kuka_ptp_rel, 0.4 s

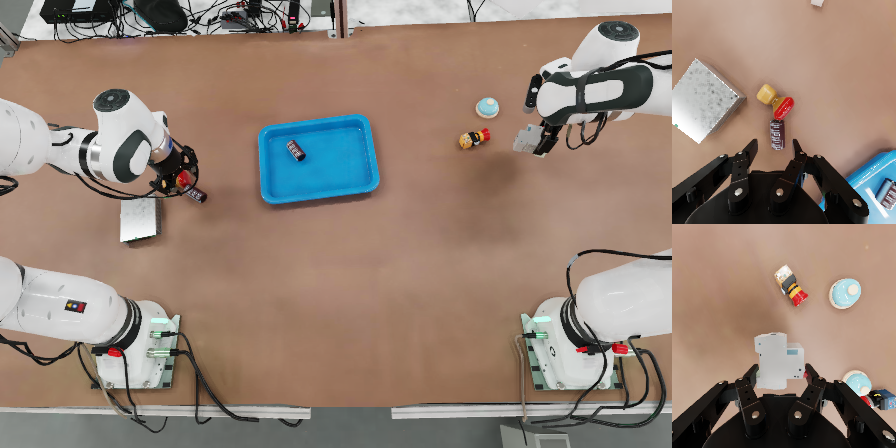R joints 5 2 -5 -143 0 145 -68, 467 -516 106, 0 0 -100, 94 -34 0, 77. L joints -11 -4 -4 -159 -1 156 -67, 381 438 78, 2 -1 -100, 81 -58 2, 60. Camera -144 -28 1029, 38 5 -92, 0 -100 -6

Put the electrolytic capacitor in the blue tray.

R: GRIP(36.8)
L: PTP_REL {A1 -0.43, A2 5.18, A3 0.59, A4 -0.06, A5 1.53, A6 5.40, A7 -1.52}
